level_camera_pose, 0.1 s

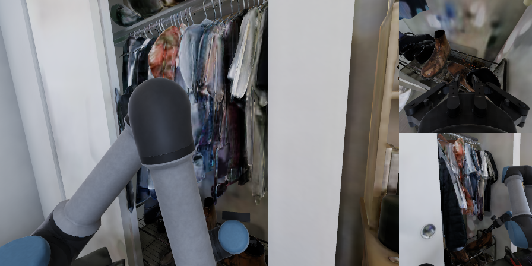R 110 540 640, 15 67 73, 98 1 -21, 32. Camera 496, -1 18 98, 100 6 0
R527635410515567573598501479032

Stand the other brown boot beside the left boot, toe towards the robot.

R530634412520567571596501472032
